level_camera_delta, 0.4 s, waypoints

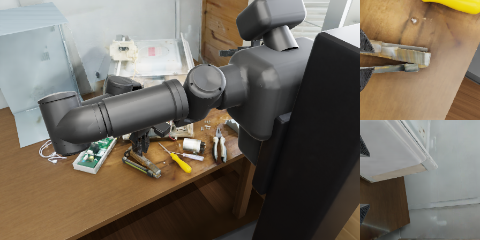R 207 572 1180, -56 36 75, 83 18 53, 60. L -149 771 753, -3 100 1, -59 -1 -81, 20. Camera 870, 0 63 77, 100 0 0

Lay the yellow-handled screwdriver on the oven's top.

R500500500500500500501 L594468512499521498520
